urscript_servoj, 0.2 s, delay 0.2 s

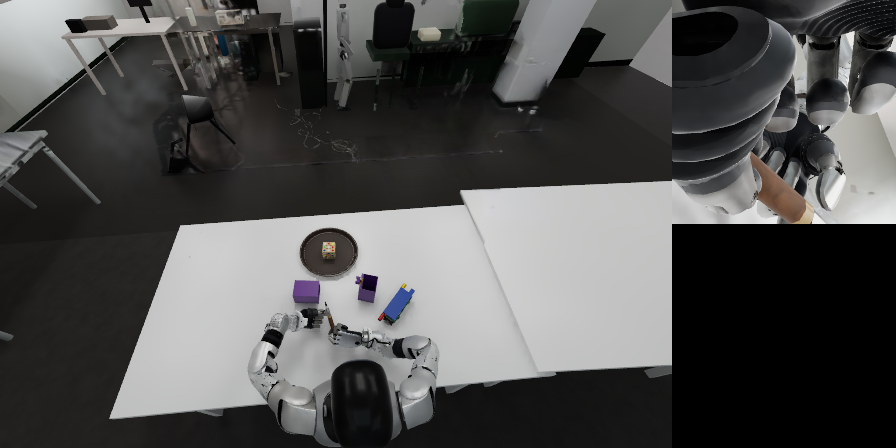R joints -46 -36 105 12 -83 41 -40, 270 48 46, 74 52 -43, 37 -84 -39, 14, tips -5 -86 129, -7 -113 129, 4 -79 86, 19 -84 84, 33 -87 74. L joints -40 45 -45 21 -82 55 -6, 325 68 60, 2 -100 -1, 41 1 -91, 24, tips -11 78 134, -13 115 134, -1 79 85, 14 83 83, 28 83 77. Camera -73 42 1062, 64 -2 -77, -6 -100 -2
servoj([-0.7966, -0.6282, 1.8412, 0.2016, -1.4435, 0.7212, -0.6951]) # right
rq_move(213) # right
set_thumb([-0.005, -0.086, 0.129]) # right
set_index([-0.007, -0.113, 0.129]) # right
set_middle([0.004, -0.079, 0.086]) # right
set_ring([0.019, -0.084, 0.084]) # right
set_little([0.033, -0.087, 0.074]) # right
servoj([-0.6920, 0.7800, -0.7886, 0.3637, -1.4359, 0.9574, -0.1064]) # left
rq_move(183) # left
set_thumb([-0.011, 0.078, 0.134]) # left
set_index([-0.013, 0.115, 0.134]) # left
set_middle([-0.001, 0.079, 0.085]) # left
set_ring([0.014, 0.083, 0.083]) # left
set_little([0.028, 0.083, 0.077]) # left

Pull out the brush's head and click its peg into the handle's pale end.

servoj([-0.7862, -0.7020, 1.8388, 0.1813, -1.4335, 0.7178, -0.7612]) # right
rq_move(255) # right
servoj([-0.6868, 0.8289, -0.8000, 0.3751, -1.3948, 0.9392, -0.1918]) # left
rq_move(169) # left
set_index([-0.013, 0.114, 0.133]) # left
